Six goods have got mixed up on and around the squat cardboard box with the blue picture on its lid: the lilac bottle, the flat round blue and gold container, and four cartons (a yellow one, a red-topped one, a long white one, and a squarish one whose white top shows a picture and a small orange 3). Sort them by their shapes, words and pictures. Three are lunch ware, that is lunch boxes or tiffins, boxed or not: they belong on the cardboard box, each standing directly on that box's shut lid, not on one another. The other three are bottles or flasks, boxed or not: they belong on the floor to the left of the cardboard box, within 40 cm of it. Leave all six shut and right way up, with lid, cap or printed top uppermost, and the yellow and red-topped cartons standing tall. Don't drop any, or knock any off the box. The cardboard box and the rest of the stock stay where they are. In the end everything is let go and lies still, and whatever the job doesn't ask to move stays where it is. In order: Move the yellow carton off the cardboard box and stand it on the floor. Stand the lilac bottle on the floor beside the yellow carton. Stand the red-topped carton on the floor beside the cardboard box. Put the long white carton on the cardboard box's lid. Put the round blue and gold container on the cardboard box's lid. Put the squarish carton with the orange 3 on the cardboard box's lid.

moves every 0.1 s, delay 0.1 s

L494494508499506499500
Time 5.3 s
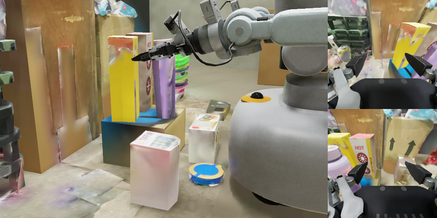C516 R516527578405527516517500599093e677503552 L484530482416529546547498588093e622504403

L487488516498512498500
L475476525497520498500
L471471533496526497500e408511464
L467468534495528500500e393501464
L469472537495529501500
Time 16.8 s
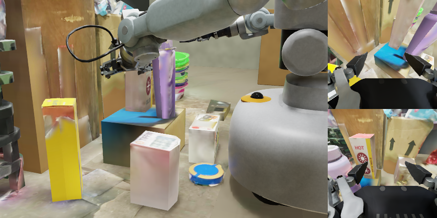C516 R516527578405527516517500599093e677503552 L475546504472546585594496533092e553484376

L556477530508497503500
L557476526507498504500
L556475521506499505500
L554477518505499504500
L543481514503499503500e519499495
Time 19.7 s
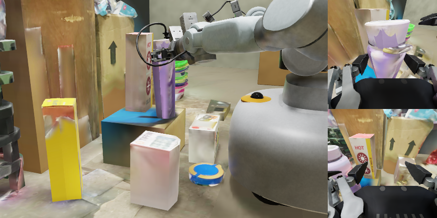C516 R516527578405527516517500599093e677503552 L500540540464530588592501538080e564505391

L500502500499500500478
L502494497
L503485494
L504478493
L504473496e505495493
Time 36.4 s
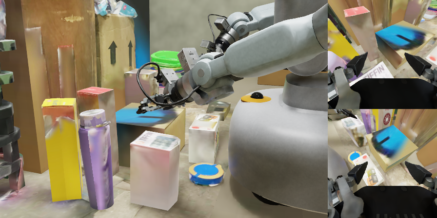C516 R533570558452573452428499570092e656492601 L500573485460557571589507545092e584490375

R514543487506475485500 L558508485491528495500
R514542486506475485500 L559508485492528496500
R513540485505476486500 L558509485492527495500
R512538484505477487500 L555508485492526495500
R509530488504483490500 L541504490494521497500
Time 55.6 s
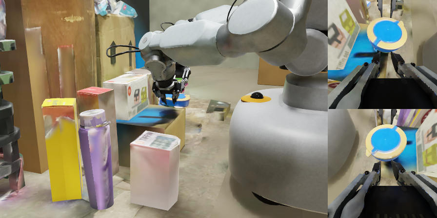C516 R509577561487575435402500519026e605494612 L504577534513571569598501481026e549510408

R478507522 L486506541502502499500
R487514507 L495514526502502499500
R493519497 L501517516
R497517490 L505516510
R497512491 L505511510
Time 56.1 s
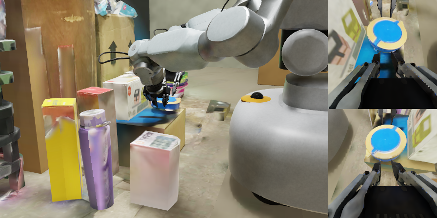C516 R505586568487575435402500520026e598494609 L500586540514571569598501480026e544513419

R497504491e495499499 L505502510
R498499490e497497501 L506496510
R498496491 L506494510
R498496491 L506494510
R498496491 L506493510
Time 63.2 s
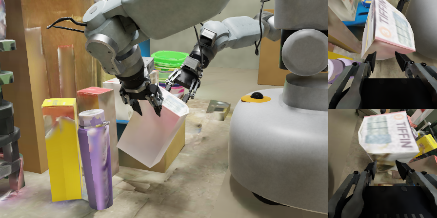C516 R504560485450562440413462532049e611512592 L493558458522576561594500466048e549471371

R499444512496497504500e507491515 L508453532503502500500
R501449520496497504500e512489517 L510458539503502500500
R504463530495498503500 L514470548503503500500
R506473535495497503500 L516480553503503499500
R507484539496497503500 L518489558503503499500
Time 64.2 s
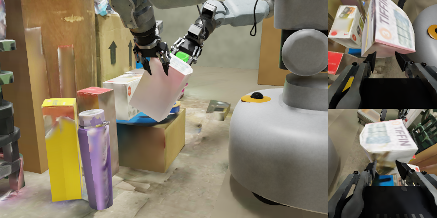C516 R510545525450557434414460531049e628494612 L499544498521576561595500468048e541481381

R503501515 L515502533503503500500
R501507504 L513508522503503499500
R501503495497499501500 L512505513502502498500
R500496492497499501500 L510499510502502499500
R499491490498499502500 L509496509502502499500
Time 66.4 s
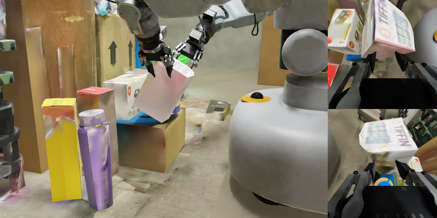C516 R511549531450557435414460531049e631491614 L501548503521576561595500468049e539486385

R499490490498498502500 L509494509502503499500
R499490490498498502500 L509495508502503499500
R499490490498498502500 L509495509503502499500
R498490490497498502500 L509495509503502500500
R498490490497498502500 L509495509502502499500
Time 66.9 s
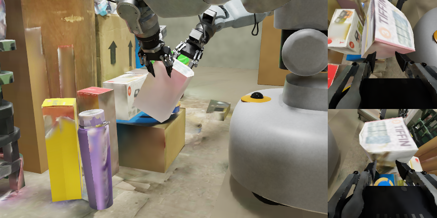C516 R511549531451557434413460531049e631491614 L501548503521576561595500467049e539486386

R498490490498499502500 L509494508502502499500
R498489490 L508494508502502499500
R498489490498499502500 L508495509502502499500
R499489490497498502500 L509495509503502499500
R499490490497498502500 L509495509503502499500
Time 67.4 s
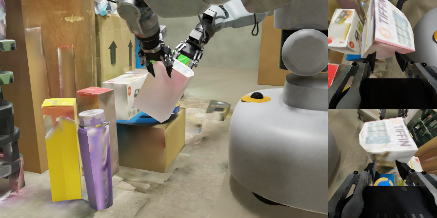C516 R511549531450557435414460531049e631491614 L501548503521576561595500468049e539486386

R499490490498498502500 L509495508502503499500
R498490490498499502500 L509494508502503499500
R498489490498499502500 L508494509502502499500
R499489490498499502500 L508495509502502499500
R499490490498498502500 L508495509503502500500
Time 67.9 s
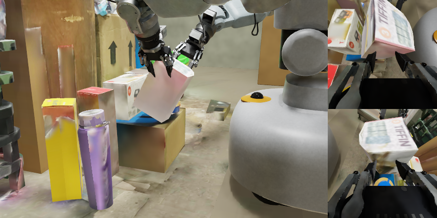C516 R511549531450557435414460531049e631491614 L501548503521576561594500467049e539486386

R499490490497498502500 L509495509503502500500
R499490490497498502500 L509495508502502499500
R498490490498499502500 L509494508502502499500
R498490490498499502500 L509494508502502499500
R499489489498498502500 L509494508502502499500
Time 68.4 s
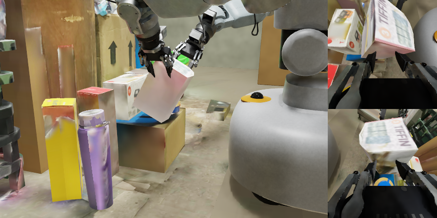C516 R511549531450557435414460531049e631491614 L501548503521576561595501468049e539486386

R499490489497498502500 L509494508502503499500
R499490490497498502500 L509494508502503499500
R498490490498499502500 L508495509503502499500
R498490490 L508495509503502500500
R499489489497498502500 L509495508502502499500
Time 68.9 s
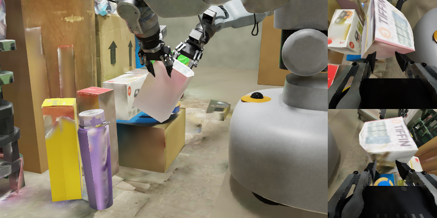C516 R511549531450557435414460531049e631491614 L501548503521576561594501467049e539486386

R499489489497498502500 L509495508502502499500
R499490489498499501500 L509495508502502499500
R499490490498499501500 L508494508502502499500
R499489489497498502500 L508494508502502499500
R498489489497498502500 L508495509502502499500
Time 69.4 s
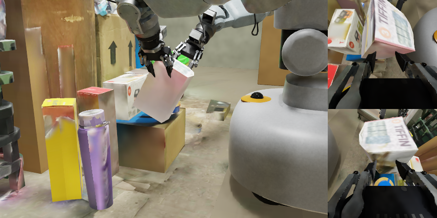C516 R511549531451557435413461531049e631491614 L501548503521576561595500467049e539486386

R498489490497498502500 L508495509502502499500
R498489490498499502500 L509495508503502499500
R498490490498499502500 L509495508503502499500
R498489490498498502500 L508495508502502499500
R498489489497498502500 L508495508502502499500
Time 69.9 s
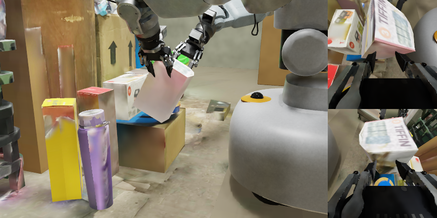C516 R511549531451558435413461531049e631491614 L501548503521576561595500467049e539486386

R498489489497498502500 L508495508502502499500
R498490490497499502500 L509495508502502499500
R498490490498499502500 L509495508502502499500
R498490489498499502500 L508495508502502499500
R498494488497498502500 L508500507502502499500
R497499487497498502500 L507504506502502499500
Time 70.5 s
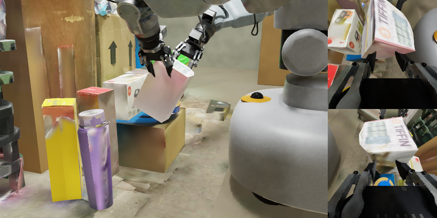C516 R511549531451557435413461531049e631491614 L501548503521576561595500467049e539486386

R496502487498499502500 L506507507502502499500
R496501489 L505506507502502499500
R491498492497498502500 L500503510502502499500
R485496494497498502500 L495501513
R482498496 L492502515
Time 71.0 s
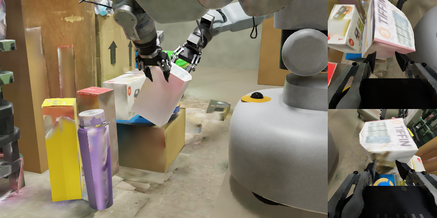C516 R508553531450557434414460531050e629494612 L497552503521576561595500468049e538487388

R482499495 L492503515
R482500495 L492504515
R483502494 L492505514
R484503494497498501500 L493505514
R485504493497498501500 L494506514501502500500
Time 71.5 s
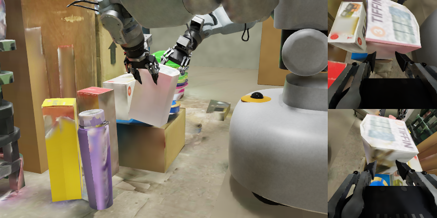C516 R498556535450555434414459531050e622497610 L488555507520576561595501468049e533490394

R488505493 L496506514
R491505492 L499505513
R496502490 L504502510501503499500
R500499488 L507500509501503499500
R503498487 L509499508501502499500
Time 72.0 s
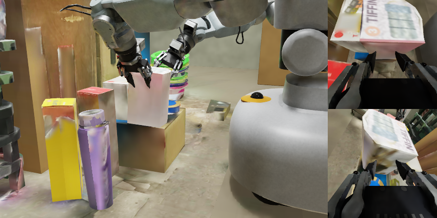C516 R494558536449555434414459532050e618499608 L484557508520577561595501467049e531491398

R503498487 L509499508
R503497487 L509499508502502499500
R503497487 L510499508502502499500
R503497487 L510498508501502499500
R503497487 L510498508501502498500e497499502
R503497487 L510498508501503499500
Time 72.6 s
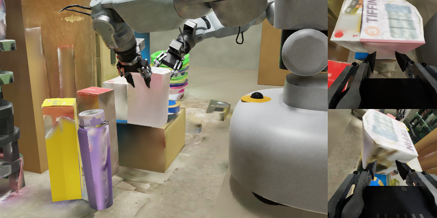C516 R494558536449555434414459532050e618499608 L484557508520577561595501467049e531491398

R503497487 L510498507502502499500
R503497487 L510498507502502499500
R503497487 L510498507502502498500
R503497487 L510498507501502498500
R503497487 L510498507501502498500
R503497487 L510498508501502499500
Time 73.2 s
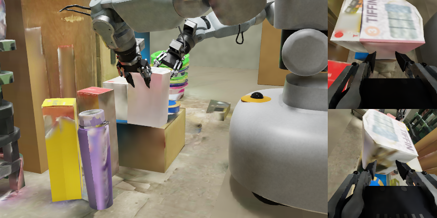C516 R494558536449555434414459532050e618499608 L484557508520577561595501468049e530491398

R503497487 L510498508502502499500
R501498488 L508499508502503499500
R500498488 L507499509502503499500
R499498488 L506499509
R499497488 L506499510
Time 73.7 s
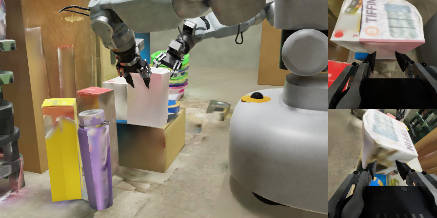C516 R493558536449555434414460532050e618499608 L484558508520576561594501467049e530491398

R501498493 L504499505501501499500
R502498497499499500500 L502499501
R502499502 L499500497500500500500
R502500506500500500500 L497500494
R504493510 L497493489500499501505
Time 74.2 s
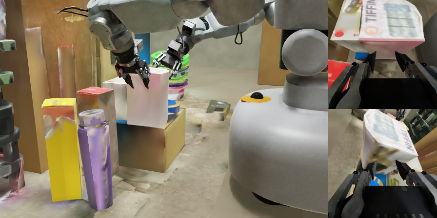C516 R493559537450555433414460532050e618498609 L483558508521576561594501467049e530490397

R505485512 L497487486500499501505e499486487
R507473513500500501516 L499477483500500500516e499482483
R511467513500500501516 L501470482499501500514
R512463511500499501529 L502465484500500501527
R512461508500499501522 L503462487500500501521
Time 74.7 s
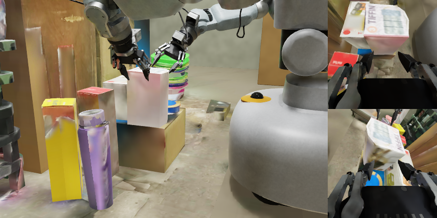C516 R498547545449555434414460532069e623492614 L482546499520576561595501468069e531483391

R509467505500500501523 L504470490500501500522
R507475503500499501514 L503477493500501500513
R505487500500499500508 L503489496500500500508
R501494500 L501496499e499493496
R500497498 Le498495498
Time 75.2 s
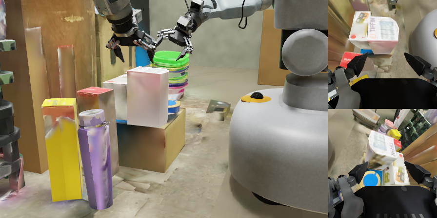C516 R501538547449555434414460532091e627487617 L483537496520576562595501468091e531478386

R500497499
R500497499
R500498499
hold
hold
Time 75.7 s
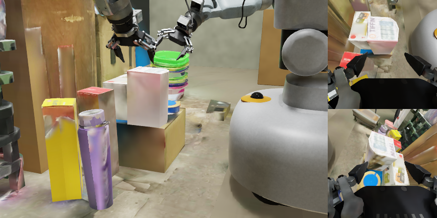C516 R501537546449555434414460532091e627487617 L483537496520577561595501468091e531477386

hold
hold
hold
hold
hold
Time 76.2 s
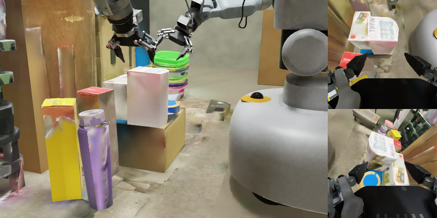C516 R501537546449555434414459532091e627487617 L483537496520577561595501468091e531477386

hold
hold
hold
hold
hold
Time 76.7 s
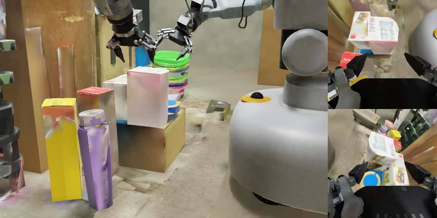C516 R501537546449555434414459532091e627487617 L483537496520577561595501468091e531477386

done
